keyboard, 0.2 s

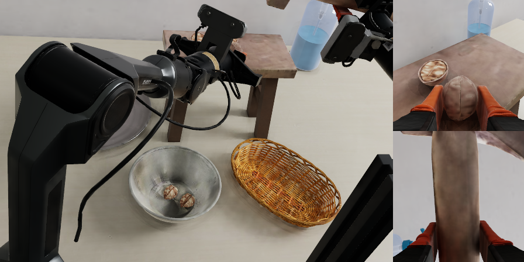R 324 359 719, -36 -10 93, 15 -99 -5, 38. L 141 492 697, 48 32 82, 86 3 -51, 31. Camera 704, 10 71 70, 99 -14 0

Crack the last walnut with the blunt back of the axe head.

R> d15 f18 w20 k9 j9 x38 L> x6
